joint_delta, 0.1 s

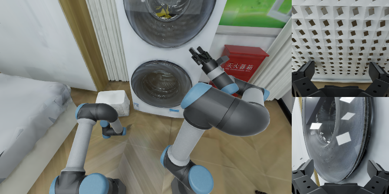R joints -226 -78 99 -265 -28 79, 545 -302 890, 78 47 41, 60 -75 -28, 85. L joints -183 -9 90 -223 -87 -2, 739 358 78, 79 1 -62, 1 -100 0, 85. Camera -110 -4 1231, 68 -2 -73, -6 -100 -3

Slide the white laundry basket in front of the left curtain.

R490544389437482654501 L510520401578479516501
